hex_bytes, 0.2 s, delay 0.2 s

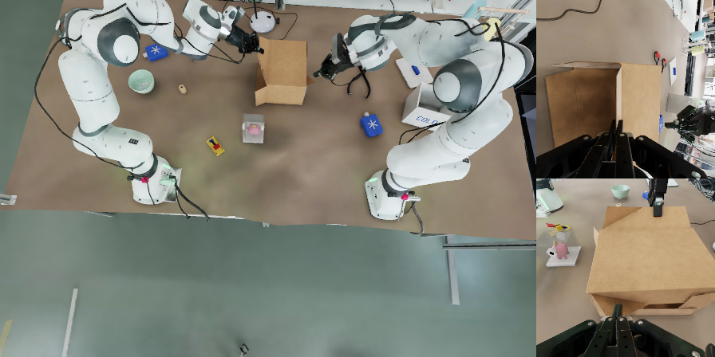R 221 1039 755, -71 70 5, 7 0 100, 0. L -26 1030 867, 79 61 -5, 61 -79 -4, 4. Camera 1201, 1 97 26, 100 -1 0

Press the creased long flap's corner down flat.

75079C8BC7FD80380BFFF800800800800800800FFF
